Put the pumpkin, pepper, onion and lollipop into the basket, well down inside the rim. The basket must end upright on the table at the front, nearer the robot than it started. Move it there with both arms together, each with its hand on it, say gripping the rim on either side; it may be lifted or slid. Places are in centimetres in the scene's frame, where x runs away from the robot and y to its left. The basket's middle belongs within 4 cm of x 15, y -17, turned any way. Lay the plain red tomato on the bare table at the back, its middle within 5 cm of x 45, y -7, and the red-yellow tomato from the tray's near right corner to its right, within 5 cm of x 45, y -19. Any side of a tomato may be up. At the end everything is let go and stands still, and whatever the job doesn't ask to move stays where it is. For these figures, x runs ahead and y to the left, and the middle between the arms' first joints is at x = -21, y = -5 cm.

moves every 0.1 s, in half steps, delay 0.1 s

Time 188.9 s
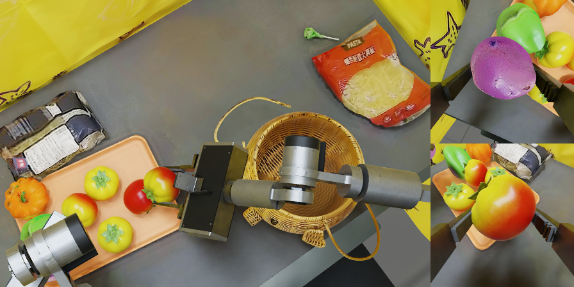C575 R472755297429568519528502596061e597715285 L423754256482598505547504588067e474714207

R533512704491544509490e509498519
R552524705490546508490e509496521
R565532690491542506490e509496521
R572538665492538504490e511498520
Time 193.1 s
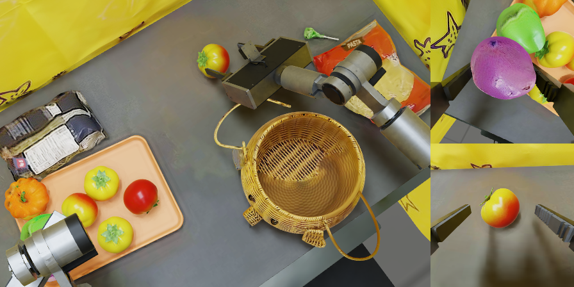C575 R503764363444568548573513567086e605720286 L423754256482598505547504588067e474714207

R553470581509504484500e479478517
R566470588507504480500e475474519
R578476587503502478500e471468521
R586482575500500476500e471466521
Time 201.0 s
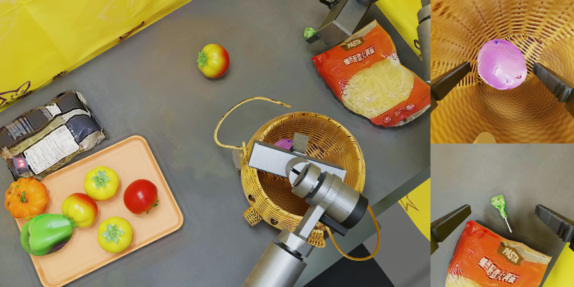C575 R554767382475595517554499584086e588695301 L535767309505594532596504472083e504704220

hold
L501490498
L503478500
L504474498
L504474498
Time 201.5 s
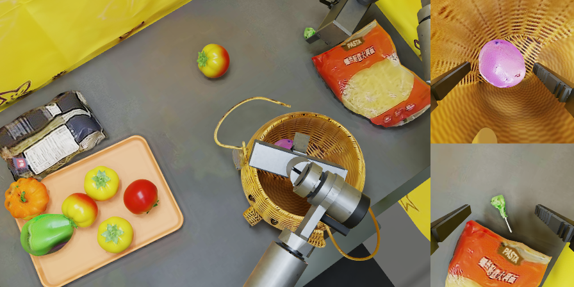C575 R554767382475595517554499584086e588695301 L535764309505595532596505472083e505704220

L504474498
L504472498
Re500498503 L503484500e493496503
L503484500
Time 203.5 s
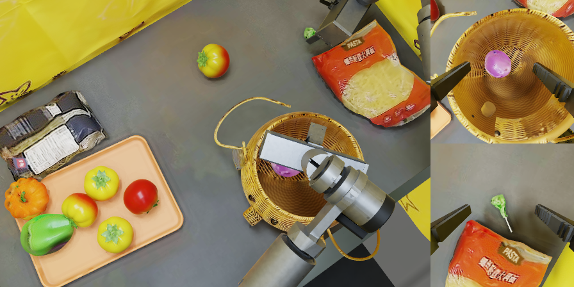C575 R554767382475595517554499584086e588695301 L538744307506594533596504471083e502697226

L503484500
L504476498
Re500500503 L501486498500500500509e495492507
L503484500500500500508
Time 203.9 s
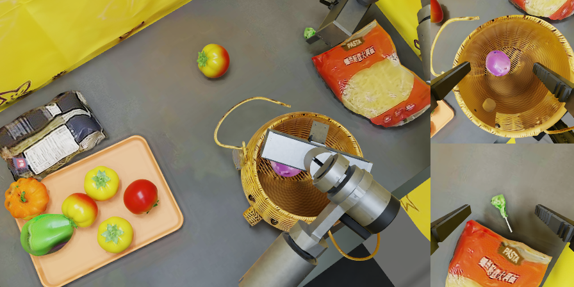C575 R554767382475595517554499584086e588695301 L539740307506594533596504471085e502695227

L504478498
Re500498503 L501486498e494490505
L503484500
Re500498503 L500488500e491490506
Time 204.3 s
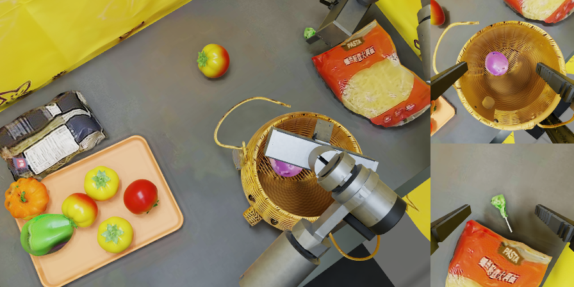C575 R554767382475595517554499584086e588695301 L539736307506594533596504471091e501693228

L501484498
L501488498
L502496501
hold
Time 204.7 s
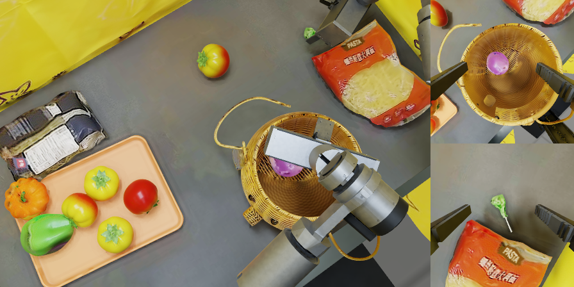C575 R554767382475595517554499584086e588695301 L539735307506594533596504471091e500692229

hold
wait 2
L474502509500494500500e488502499
L405510531501482498500e461504500
L324514553501468498500e428504498
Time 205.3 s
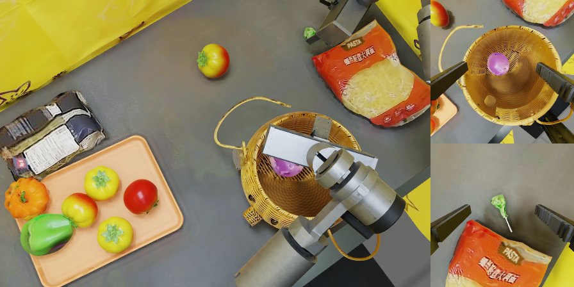C575 R554767382475595517554499584086e588695301 L535734308506594533597503474091e497691229

L266508558503458500500e409496497
L249494549507454500500e404490494
L277484532507460500500e418488491
L352484516504474501500e447488495
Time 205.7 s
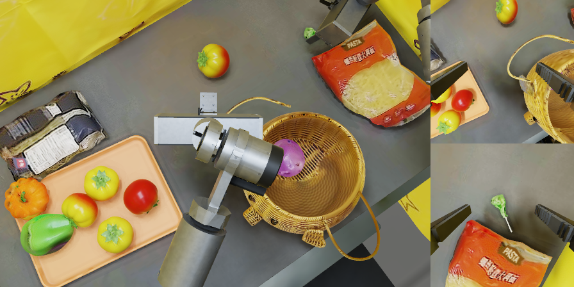C575 R554767382475595517554499584086e588695301 L488735319496593536600502504091e481691228

L441492505502490501500e480494498
L490498500
hold
hold
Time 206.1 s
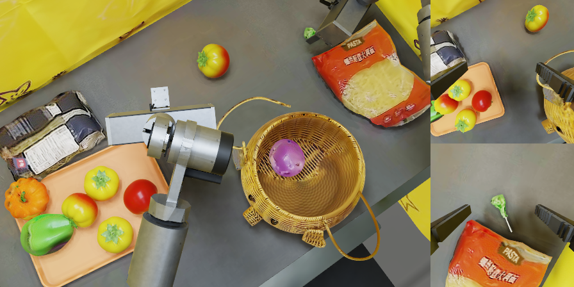C575 R554767382475595517554499584086e588695301 L475734320493593537599503512091e474690227

hold
L466512493498494499500e487506494
L383540469494478498500e459512481
L289568432488458496500e428516464
L236580396485448494500e410514451
L236572368487446494500e409510446
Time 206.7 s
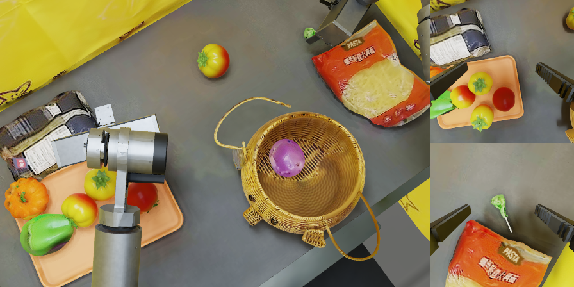C575 R554767382475595517554499584086e588695301 L438746307488595527593501537091e464693221

L281550371491454496500e424506449
L363530409494470498500e451500466
L446510462498488499500e479500485
L492502494
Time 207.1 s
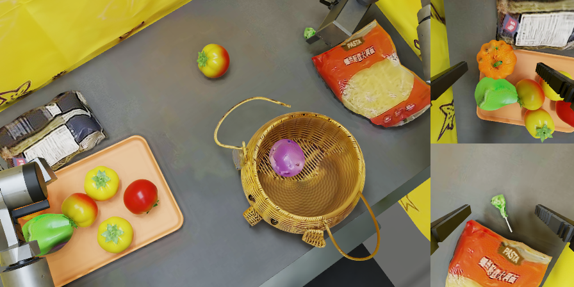C575 R554767382475595517554499584086e588695301 L406754287484597519582502557091e452694214

hold
hold
hold
R497506500500496497460 L496510499
R494514498498492496460 L494520498
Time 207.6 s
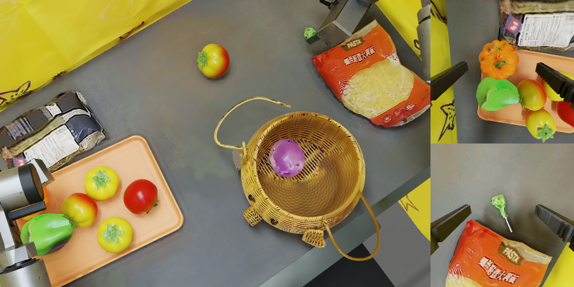C575 R554767382476596516553499585081e589695301 L406754288484597520582502557091e451694213

R494516498498490496470 L494524498500498500500
R496516499498490496483 L494526498
R494514498497490498494 L494526498
R494514498498490499500 L496526499
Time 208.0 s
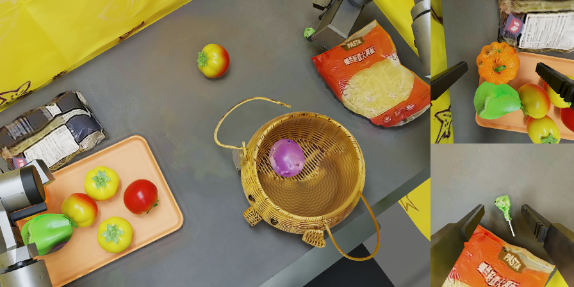C575 R552770381477596513547500588049e590694304 L405758289484597520582501557091e452694213

R497516500e516510511 L497524500
R499518502e516512509 L497524500
R499518502 L499526502
R497516500 L499528502
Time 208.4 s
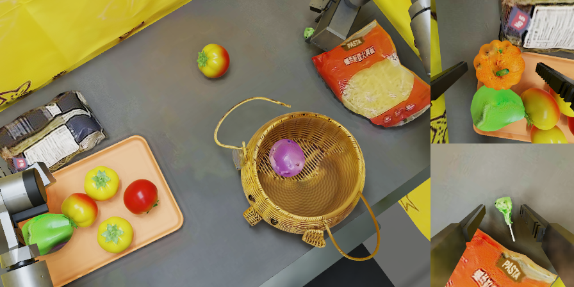C575 R551773381477597512543499590047e593695306 L404763289484597520582501558091e452695213

R499518502 L499526502
R499518502 L497524500
R499518502 L497526500
R497518500 L499526502
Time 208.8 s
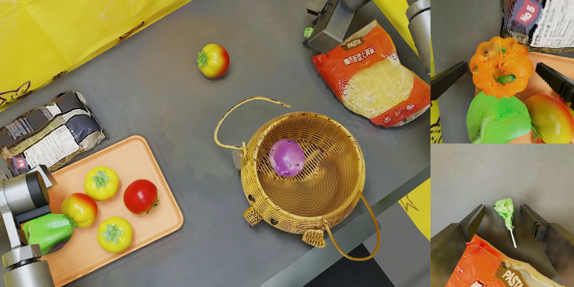C575 R550777382477597512543499590047e594696307 L403770288484597520581502558091e452695213

R499510502500500500460 L499514502500498500460
R500502500500500500460 L500504500500498500460
R500500500500500500464 L500500500500500500470
R500500500500500500476 L500500500500500500477
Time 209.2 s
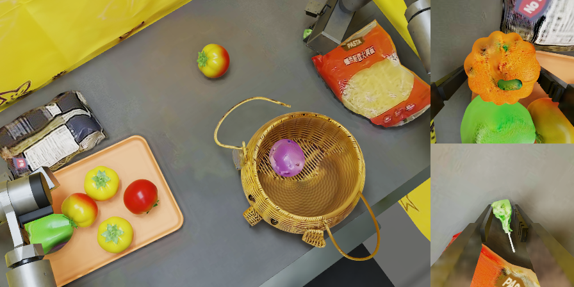C575 R550779382477597512543499590024e595696308 L403772288484597520581502558074e452695213

R500500500500500500476 L500500500500500500478
R500500500500500500476 L500500500500500500478
R500492500 L502488501
R500484500 L502478501
R500482500 L499476502
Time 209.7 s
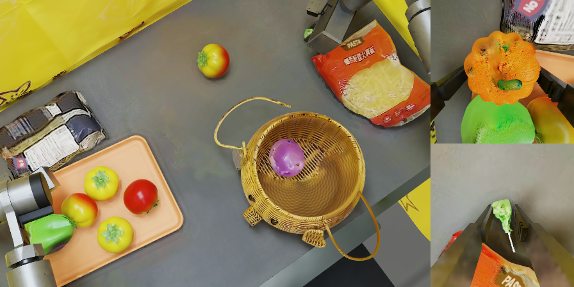C575 R551778382477597512544500590024e595696308 L404771288484597519581502558073e452695213

R498482499e502502501 L499476502
R500482500e503504502 L499474502
R499480502 L499474502
R500482500 L499474502
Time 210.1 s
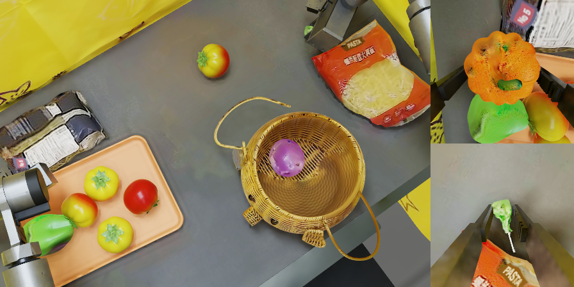C575 R551774381477597511543500590024e594696307 L404765289484597519582502558073e452694213

R500482500 L500474500
R500482500 L500474500
R499480502 L499474502
R498480499 L499474502
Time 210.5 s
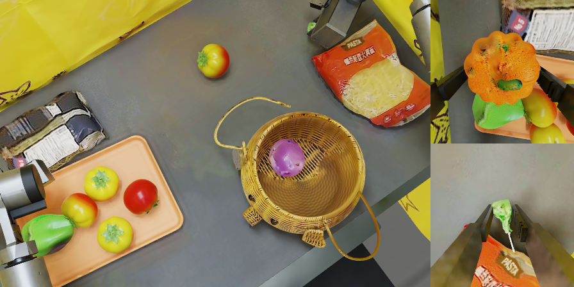C575 R551770382477597512544500590024e593695307 L404761289484597519582502558073e451693214

R500482500 L500474503
R500482500 L500474503
R499482502 L499474502
R497488500e507504505 L500484500
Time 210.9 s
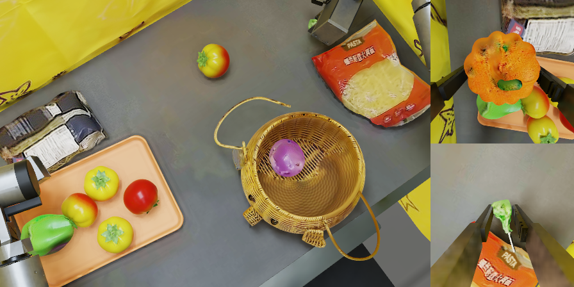C575 R551767382477597512544500590024e592694307 L404755289484597519582502558073e451691214

Re508506503 L500496500
hold
hold
hold
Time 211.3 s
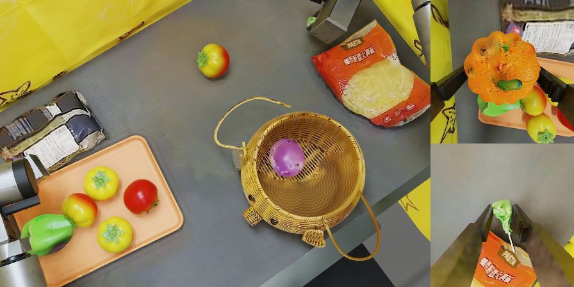C575 R550765382477596512543499590024e593694307 L404754289484597519582502558073e451691215

R498498499500502500490e500500500
R490488493499504502490e498500499
R480476486498506503490e498502496
R470464477497510505490e496502495
R460454467495510507490e496504492
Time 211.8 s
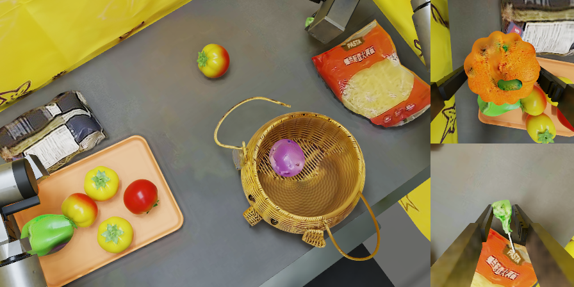C575 R548762380476596512547501588024e592695306 L404754289484597519582502558073e451691215

R450446453494510505490e496506492
R445442439493508507490e495506489
R441442424491506506490e495508489
R442446405489504502490e495510489
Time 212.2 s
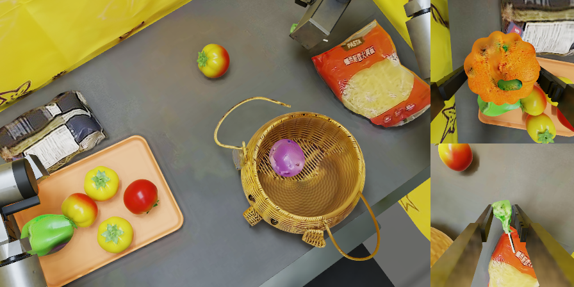C575 R537750369472596509553508584024e592696304 L404754289484597519582502558073e451691215

R446450389488500499490e496510488
R455458376490496498490e498514486
R468470365487494494490e499514487
R485482358486492488490e501512488
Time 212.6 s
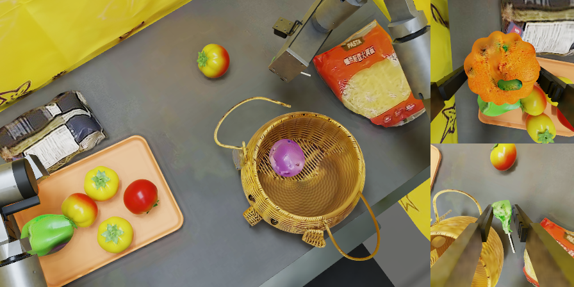C575 R527740345473596500554515583024e591699302 L404754289484597519582502558073e451691215

R504492359490488483490e500512490
R519500365492488480490e501512491
R533508376494488477490e501510491
R542510395496488475490e502508494
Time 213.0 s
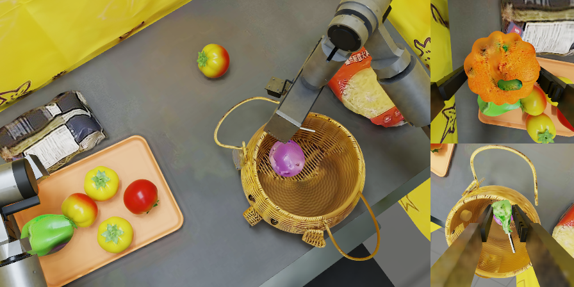C575 R528739315486599491550515586024e591701300 L404754289484597519582502558073e451691215

R544512413496490478490e501508496
R543510432498492482490e503508495
R535508454500494486490e502506497
R521506473501496491490e501504498
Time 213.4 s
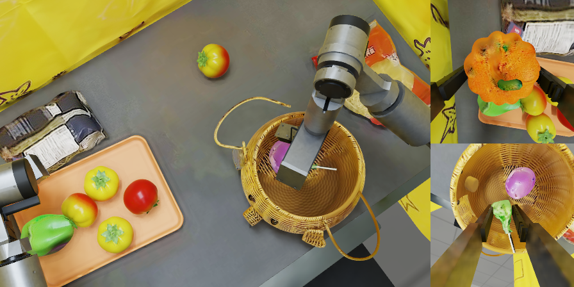C575 R538741298503599489546508589024e591703299 L404754289484597519582502558073e451691215

R508502489e500502500
hold
hold
hold
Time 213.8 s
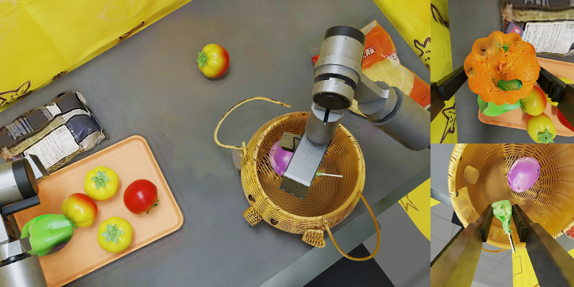C575 R539742296505599489545508589024e593704298 L404754289484597519582502558073e451691215

hold
R504536501e515518496
R516618499498502499490e548556487
R536678491498504496490e577580478
R539648486e567564478
R521566491e531528487
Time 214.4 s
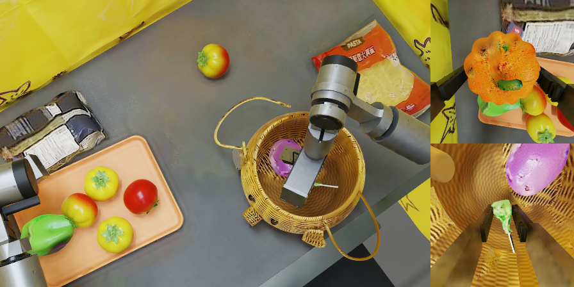C575 R543766295506599489546507588024e601713296 L404754289484597519582502558073e451691215

R504514498
hold
hold
hold
R500500500498498499526
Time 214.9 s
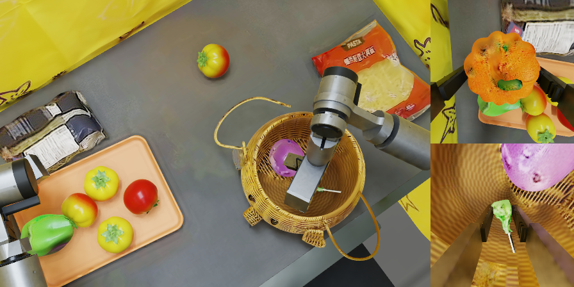C575 R545772294506599488547507588024e605717294 L404754289484597519582502558073e451691215

R500500500498498499526
R500498500500500500521
R500500500500500500508
hold
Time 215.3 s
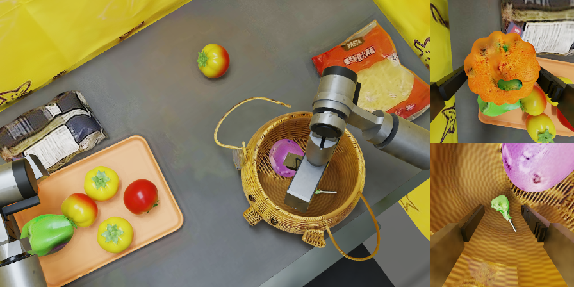C575 R545771294507599488546507589049e604716295 L404754289484597519582502558073e451691215

hold
hold
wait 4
R492462501e486486510
R475380504499502502500e452448530
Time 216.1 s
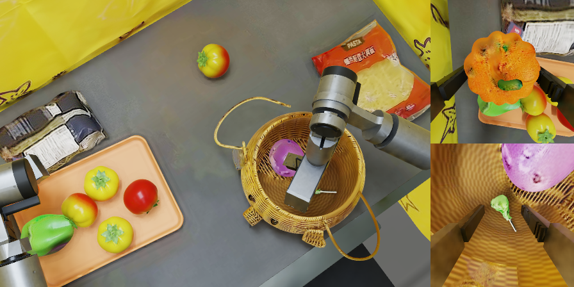C575 R545770294507599488546507589049e603715295 L404754289484597519582502558073e451691215

R471322504e431418539
R483352500502498501500e442428530
R493434500e475466512
R499488502
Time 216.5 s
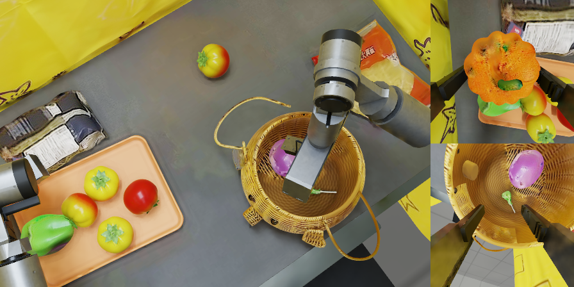C575 R540742295506599488546508588049e593703301 L404754289484597519582502558073e451691215

hold
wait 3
R501498513502504501500e503502502
R504494547504520505500e511504508
R511490593506538509500e521508515
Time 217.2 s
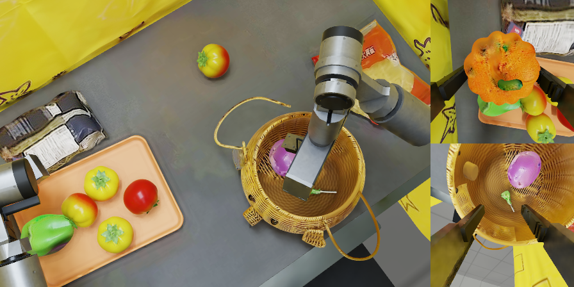C575 R540741297505599489549508587049e593703302 L404754289484597519582502558073e451691215

R527488632510554510500e529512521
R555488656511566508500e537512524
R582492665511572505500e542512527
R603496656509572501500e543512525
